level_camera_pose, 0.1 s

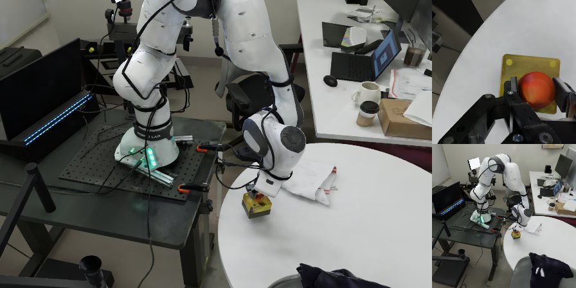R 133 877 790, -16 93 32, 93 3 38, 40. Camera 984, -1 64 77, 100 1 0
R533719448484593532593503538040

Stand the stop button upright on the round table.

R534725445487594531592500538000
